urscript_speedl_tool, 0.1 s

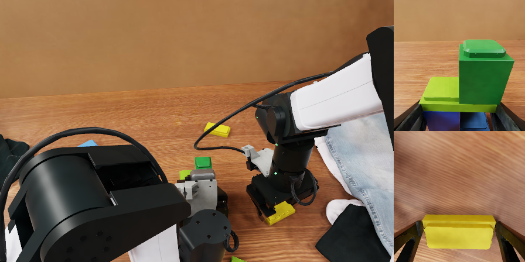R 143 530 360, -1 100 2, 89 0 46, 67. L -18 493 391, -7 8 99, 100 2 7, 61. Camera 543, -2 66 75, 100 3 0

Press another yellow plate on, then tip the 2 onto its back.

speedl(in_tool([0.032, 0.000, -0.036, -0.04, 0.13, 0.00]), a=5) # right
rq_move(116) # right
speedl(in_tool([0.000, 0.000, 0.000, 0.00, 0.00, 0.00]), a=5) # left
rq_move(115) # left
